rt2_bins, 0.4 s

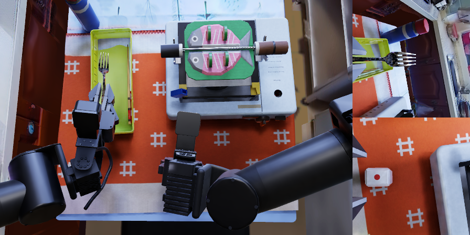R 247 12 114, 16 -1 -99, -11 -99 -1, 57. L 418 199 169, 90 0 -43, -7 -98 -16, 13. Camera 230 11 843, 19 2 -98, 1 -100 -2

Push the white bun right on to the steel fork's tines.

0 128 128 114 127 126 129 115 128 128 128 128 128 128 255
